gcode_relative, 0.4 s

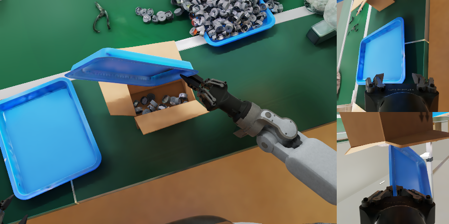R 484 -80 210, 69 69 22, -72 67 17, 9. L 278 419 98, 69 -27 -67, -72 -14 -68, 70. Camera 93 67 993, 36 -9 -93, -26 -97 0

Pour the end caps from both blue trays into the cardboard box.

T1 G91 G1 X0.4 Y-3.4 Z11.5 A3.3 B4.7 C-1.8 S0.0
T2 G91 G1 X0.0 Y0.0 Z0.0 A0.0 B0.0 C0.0 S70.2
